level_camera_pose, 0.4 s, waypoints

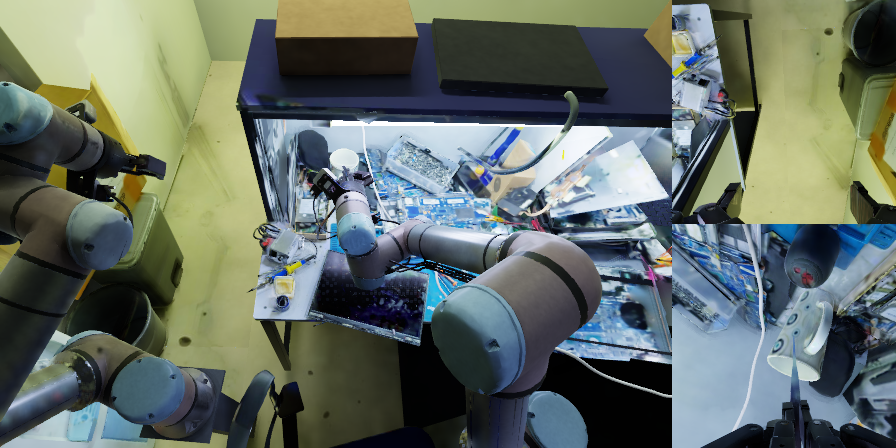R 43 763 647, -3 43 90, -92 35 -20, 7. L -389 578 488, 2 89 46, -100 -1 6, 87. Camera 992, 2 84 54, 100 -2 0
R511691412497543590408535480007 L403645372502589546400499506087

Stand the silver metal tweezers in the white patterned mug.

R512686415493518598400505492007
